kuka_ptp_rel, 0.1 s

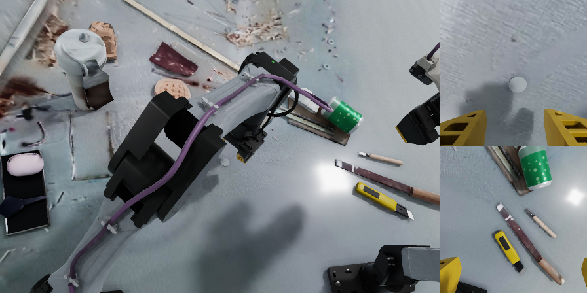R joints -5 77 91 -85 0 -35, 261 -336 263, 31 -3 -95, 47 -86 18, 92. L joints -48 130 113 -72 0 -1, 299 -19 67, 0 -1 -100, -73 -68 1, 41. Camera -26 197 697, 44 -26 -86, -12 -97 23

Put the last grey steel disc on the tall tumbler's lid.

R: GRIP(92.8)
L: PTP_REL {A1 0.09, A2 -0.15, A3 -0.18, A4 0.18, A5 0.11, A6 -0.01}
L: GRIP(42.2)
